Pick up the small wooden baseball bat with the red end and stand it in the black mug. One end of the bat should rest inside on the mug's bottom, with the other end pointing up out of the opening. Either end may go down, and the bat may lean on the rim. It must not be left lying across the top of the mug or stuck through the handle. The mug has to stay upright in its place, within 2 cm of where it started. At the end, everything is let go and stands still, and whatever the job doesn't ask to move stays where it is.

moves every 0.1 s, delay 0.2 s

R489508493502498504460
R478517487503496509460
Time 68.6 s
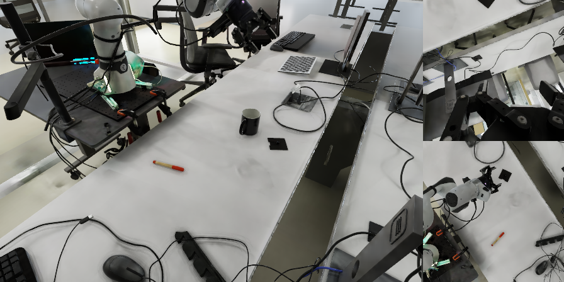C541 R548568443566563460569469566087e422477510

R469524481505494512460
R474516485505494510469
R473514486506492510479
R471514488507491511489
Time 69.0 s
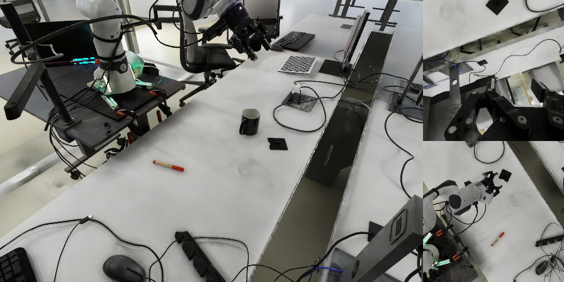C541 R542574439561569462571474566060e422477508

R467518486507490512500
R474510490505492509500
R474511490506492509500
R472515491506492510500
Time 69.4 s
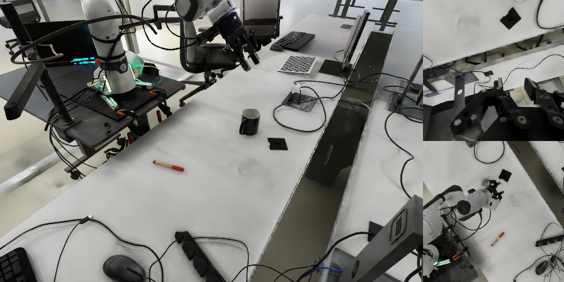C541 R534581433555578468570479569044e418476500

R468520488507491512500
R476513490505493509500
R477513489506493509500
R477516488506492510500
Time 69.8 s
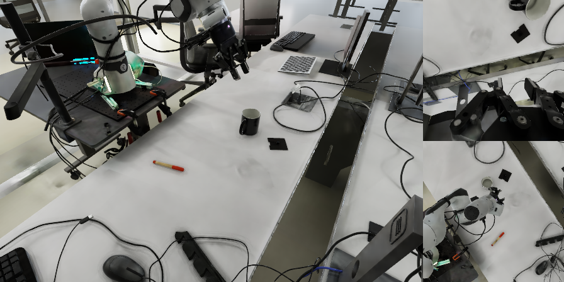C541 R525588428547585475568484572044e416475497

R473520485507492511500
R481513487505494508500
R481516484505494509500
R480521483505493511500
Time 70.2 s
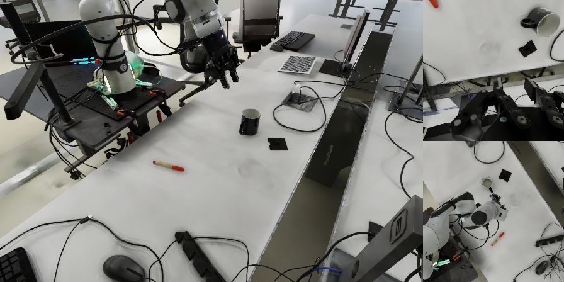C541 R517594425539590482565487575044e416475495

R475526479506492513500
R483520482504494510500
R482521480504494510500
R481524481505494511500
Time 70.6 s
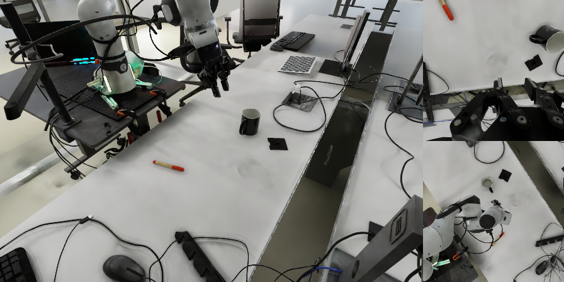C541 R509600421530595489561490578044e418476494

R476528478506493513500
R483521481504495509500
R484523480504494510500
R482526481505494511500
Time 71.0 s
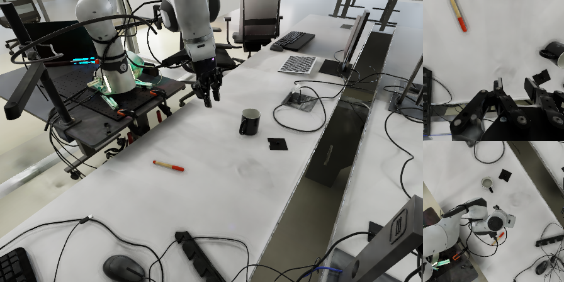C541 R501607417520598494558493581044e423479492

R479530479506493513500
R485523481505495509500
R485525481505494510500
R484528482505493511500
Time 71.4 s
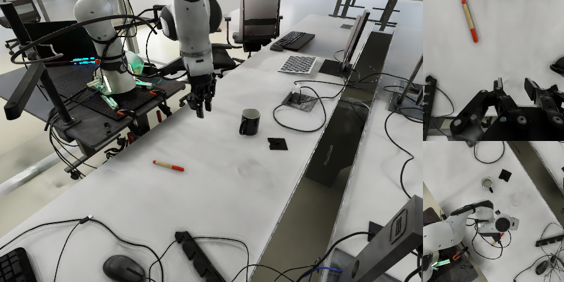C541 R494615412509600499555496584044e430482490

R481533480506493512500
R487525483505494510500
R486528482505494511500
R486531482505493512500
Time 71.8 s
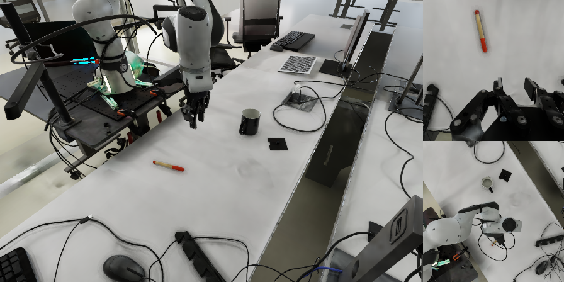C541 R487623408498600504550498586044e437488487

R482536481506492513500
R487528483504494510500
R487531483505494511500
R488533484505493512500
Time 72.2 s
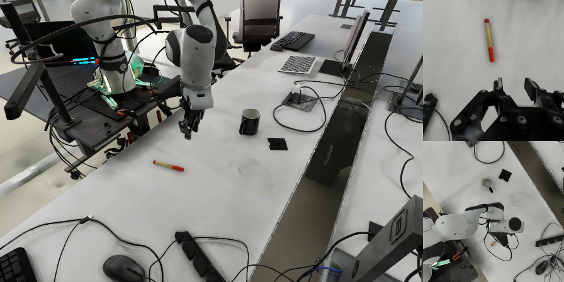C541 R482632405487599507546499589044e445495484

R488535484506492513500
R490529485505494511500
R493528487505494510500
R497524489504495509500
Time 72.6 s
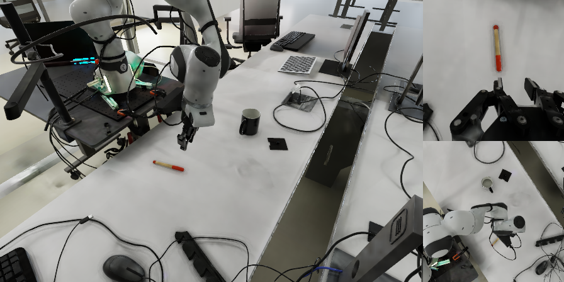C541 R477642403476597510541500591044e451504480

R499521491504495508500
R500518491504496507500
R500515492503497506500
R500512492503497505500
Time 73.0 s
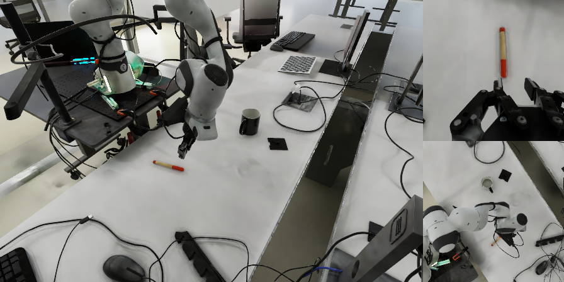C541 R475650401468594512537501593044e456512477

R500509493503498504500
R500508494503498504500
R500507494503498503500
R500507494503498503500
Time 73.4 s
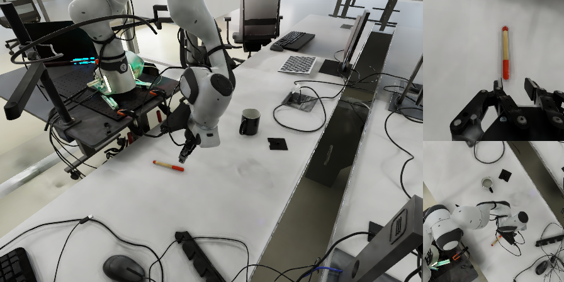C541 R475654400463592513535501594044e458518476

R500505494503498503500
R500502495502499502500
R501500495
R501498496
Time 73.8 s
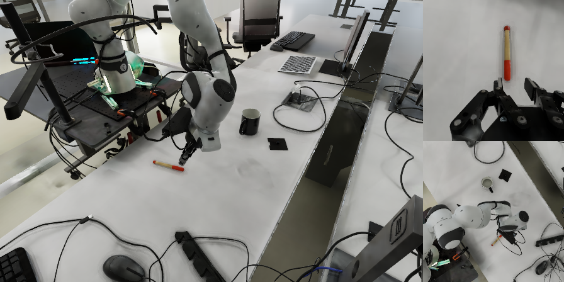C541 R474657400461591513534501594044e459520475

R501497496
R501497496
R501498497
R501499498
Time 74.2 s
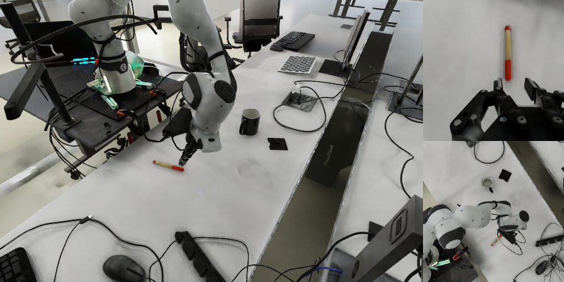C541 R474657399460591513534501594044e459521474

hold
hold
hold
hold
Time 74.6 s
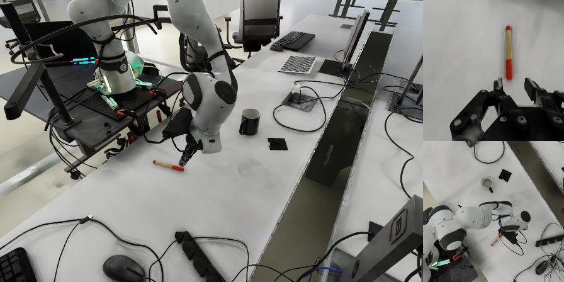C541 R474656399460591514534500594044e459521473

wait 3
R492506503
R484512507
R483520508
R485524506
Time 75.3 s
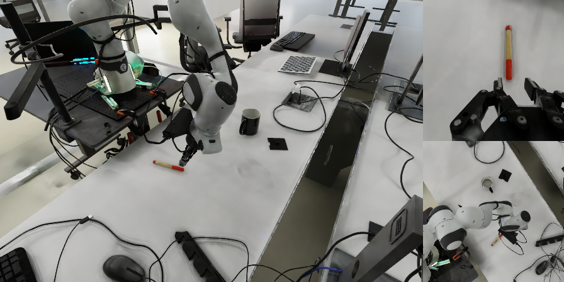C541 R474657399460590515534500594044e459522473

R491525504
R495519502
R498516500
R500514500499500497500
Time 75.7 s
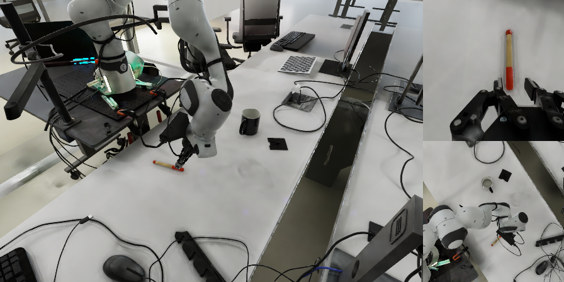C541 R469663401457589515533500594044e460524472

R502513499499500496500
R502513499499501496500
R503513498499501496500
R503513498499501496500
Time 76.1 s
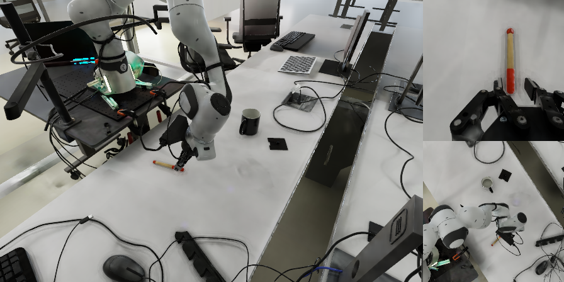C541 R468666402457589515533500595044e460526472

R504511498499501496500
R504510498499501496500
R505509497499501497500
R505508497499501496500
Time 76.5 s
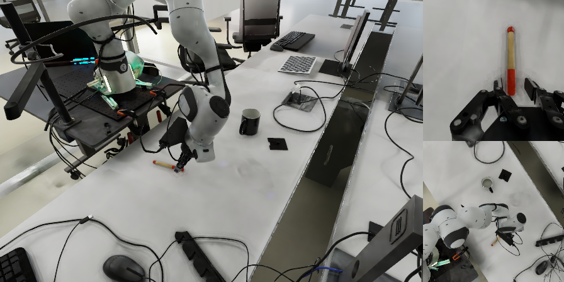C541 R468668402457589515533500595044e460527471

R505507497499501496500
R504506498499501496500
R504505498499501496500
R505505498499501496500
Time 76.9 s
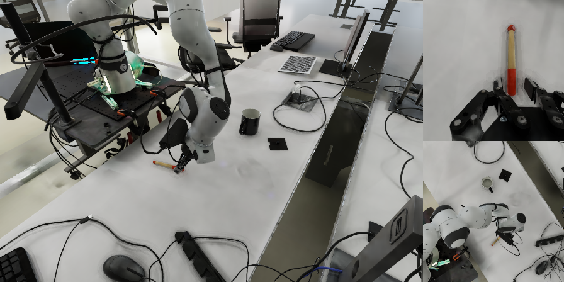C541 R468669402457589515532500595044e460528471

R503504498
R501502499
hold
hold
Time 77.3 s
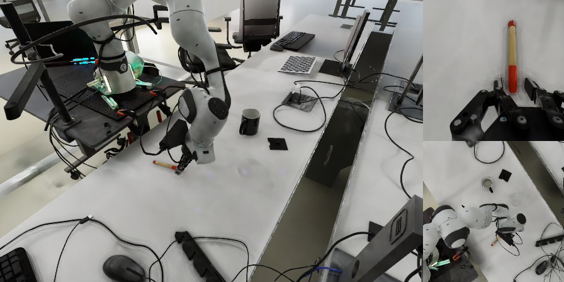C541 R469670401460590514533500594044e460528471

hold
R499499502
R499499502
hold
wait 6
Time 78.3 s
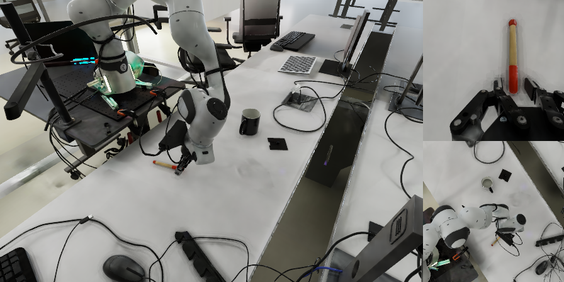C541 R469671401460591514533500594044e460528471

hold
hold
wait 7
R500500499500500501460
R500500499500500501460
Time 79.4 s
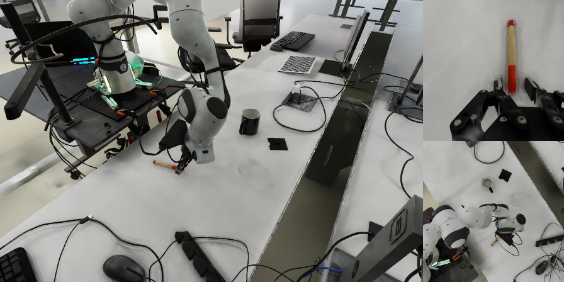C541 R469670402460591514533500594044e460528471

R500500499500500501460
R500500499500500501469
R499500499500500501479
R499500499500500501485
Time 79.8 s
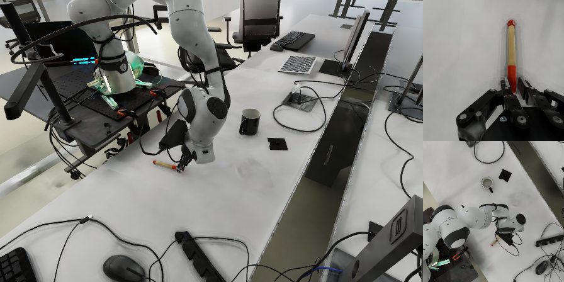C541 R469670402460591514533500594018e460528471

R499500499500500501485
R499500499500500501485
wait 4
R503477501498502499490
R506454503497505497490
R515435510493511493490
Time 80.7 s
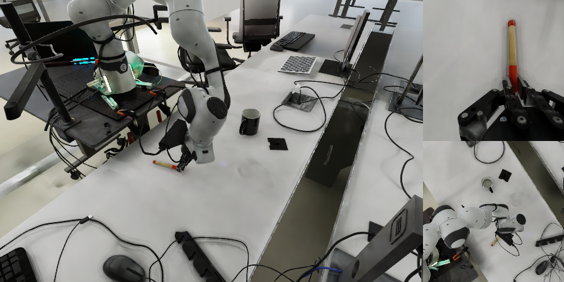C541 R469670401460591514533500594015e460527472

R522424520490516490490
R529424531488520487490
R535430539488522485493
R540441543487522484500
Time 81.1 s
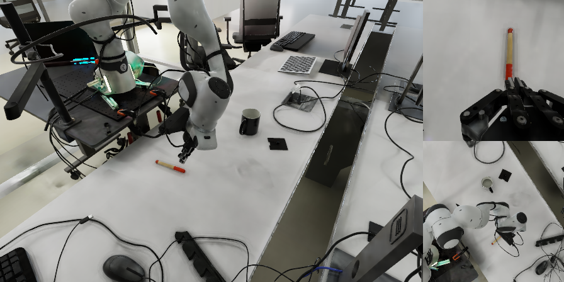C541 R474654400465593509541507591004e458517478

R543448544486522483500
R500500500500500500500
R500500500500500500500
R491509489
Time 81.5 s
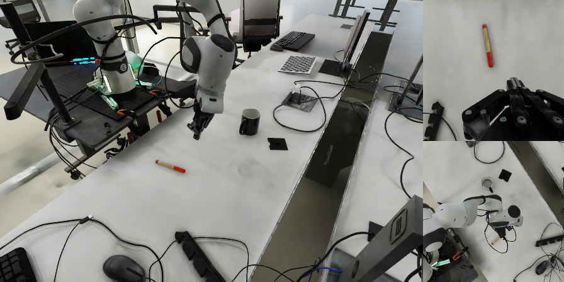C541 R488635409477597502557512581000e453502489

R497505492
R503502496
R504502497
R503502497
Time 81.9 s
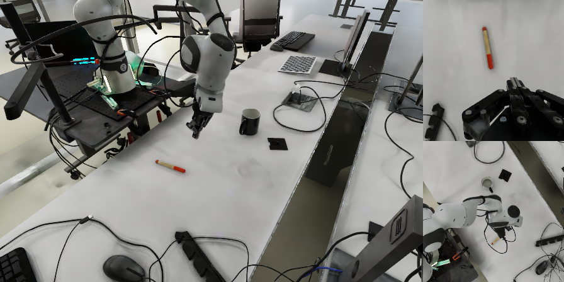C541 R486636408476597502557512581000e452502489

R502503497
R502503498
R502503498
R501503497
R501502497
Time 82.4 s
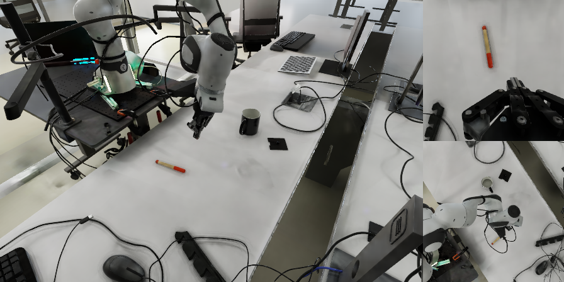C541 R486636408476597502557512581000e452502489

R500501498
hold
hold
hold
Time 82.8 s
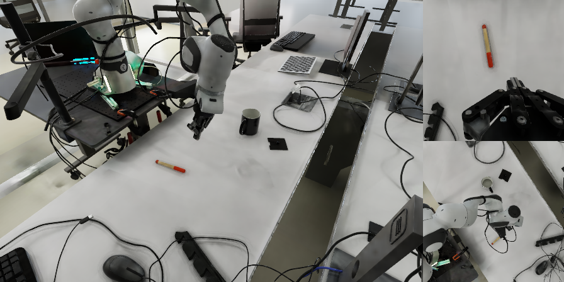C541 R487637408476597502557512581000e453502489

hold
hold
R492510492503497502540
R486520484507495504540
R484524481508494505540
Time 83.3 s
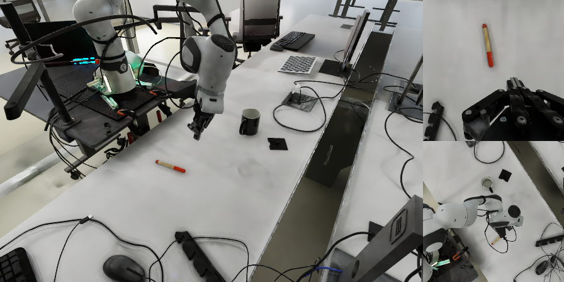C541 R487637407476597502557512582002e453503488

R482530477510494507531
R484531479511493507522
R488530482510493507513
R493521488508495505500
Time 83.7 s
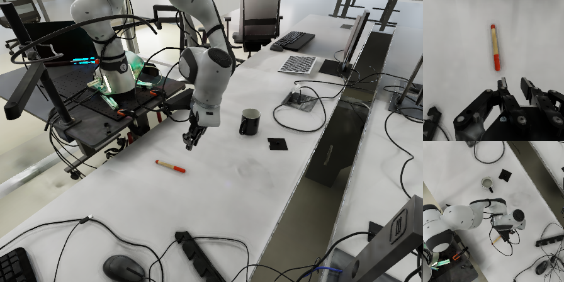C541 R481643402473596507552509585036e455508482

R497519492507495505500
R499516496507496504500
R500514497507496504500
R499513497506497504500
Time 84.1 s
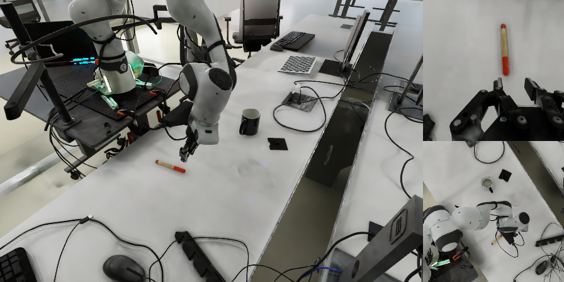C541 R478651398468594511547506588044e457516475

R499511497505497503500
R499509498505497503500
R499508499505497503500
R499507499505498503500
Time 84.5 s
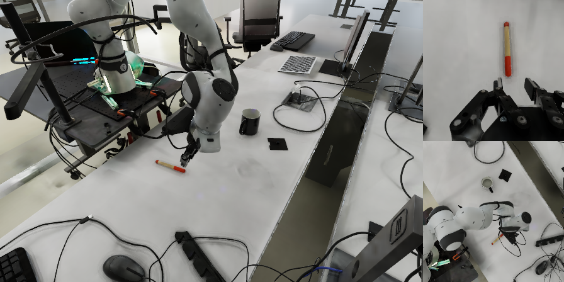C541 R477656397465593514545504589044e458521472

R499507499505498502500
R500504499504498502500
R500501500504499501500
R501499501503499501500
